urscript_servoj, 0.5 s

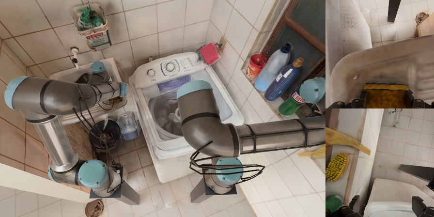R joints 3 -113 109 -86 -90 -117, 152 -616 228, 0 0 -100, -51 86 0, 88. L joints 79 -69 116 -138 -93 -22, 539 318 -81, 1 -5 -100, -19 98 -5, 63. Camera -189 -21 962, 52 1 -85, -2 -100 -2
servoj([0.0583, -1.9776, 1.9057, -1.5035, -1.5741, -2.0351]) # right
rq_move(0) # right
servoj([1.3791, -1.1971, 2.0201, -2.4138, -1.6241, -0.3830]) # left
rq_move(72) # left

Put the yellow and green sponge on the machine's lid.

servoj([1.3789, -1.2688, 1.9842, -2.3097, -1.6226, -0.3800]) # left
rq_move(187) # left
